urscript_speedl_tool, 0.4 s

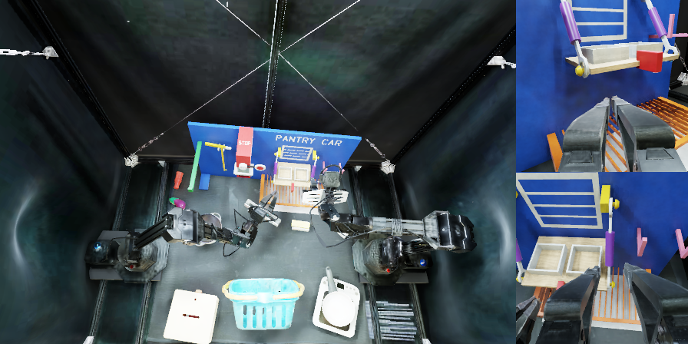R 258 972 457, -6 46 89, 100 4 4, 23. L 120 1092 454, 55 -19 81, 83 0 -56, 0. Camera 1244, 4 89 45, 100 -5 0

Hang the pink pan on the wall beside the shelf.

speedl(in_tool([-0.052, 0.028, -0.093, 0.35, 0.01, -0.39]), a=5) # right
rq_move(157) # right
speedl(in_tool([0.001, 0.000, -0.052, 0.00, 0.00, 0.00]), a=5) # left
rq_move(255) # left
